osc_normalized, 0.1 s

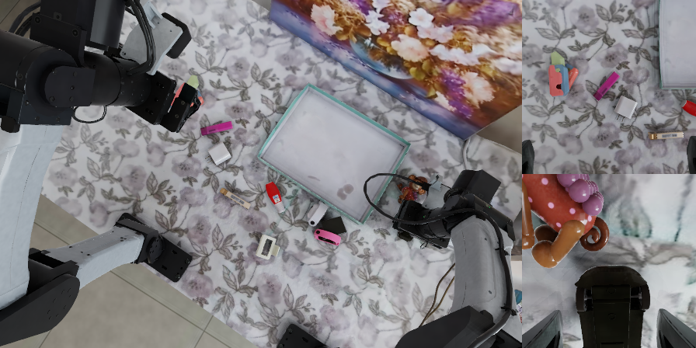R 362 -256 25, 0 0 -100, 12 -99 0, 61. L 275 268 313, 45 -2 -89, -2 -100 2, 98. Camera 161 21 769, 16 11 -98, 53 -85 -1

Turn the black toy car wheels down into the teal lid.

[0.003, 0.001, -0.002, -0.001, -0.004, 0.002, -0.15, 0.000, 0.000, 0.000, 0.000, 0.000, 0.000, -1.00]
